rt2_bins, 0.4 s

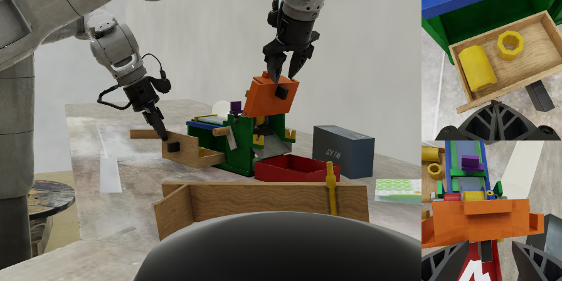R 594 -166 240, 11 55 -83, 96 16 24, 44. L 367 56 79, 45 -4 -89, -8 -100 0, 0. Camera 49 -1060 294, 37 91 -19, 93 -37 0

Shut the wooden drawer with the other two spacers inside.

0 128 128 128 128 128 128 129 146 134 128 128 128 128 255
